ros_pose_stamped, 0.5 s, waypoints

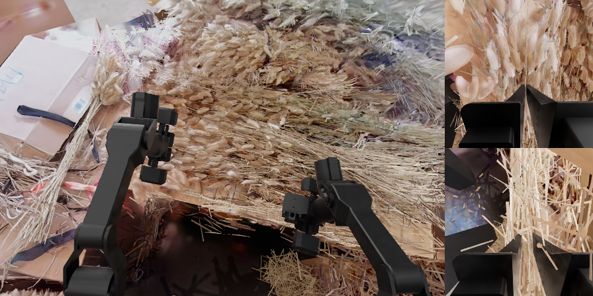R 305 -214 34, 6 23 -97, 93 -35 -2, 10. L 513 115 119, 36 -18 -91, 88 -26 40, 1. Camera 152 2 817, 44 -4 -90, -10 -100 0
right_pose: {position: {x: 0.3047, y: -0.2144, z: 0.0342}, orientation: {x: -0.817, y: -0.563, z: -0.094, w: 0.079}}
right_gripper: {position: 0.0101}
left_pose: {position: {x: 0.5130, y: 0.1146, z: 0.1186}, orientation: {x: 0.789, y: 0.578, z: 0.097, w: 0.183}}
left_gripper: {position: 0.0005}

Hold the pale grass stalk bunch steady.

right_pose: {position: {x: 0.3049, y: -0.2143, z: 0.0343}, orientation: {x: -0.817, y: -0.564, z: -0.094, w: 0.078}}
right_gripper: {position: 0.0047}
left_pose: {position: {x: 0.5082, y: 0.1165, z: 0.1256}, orientation: {x: 0.795, y: 0.571, z: 0.095, w: 0.184}}
left_gripper: {position: 0.0000}
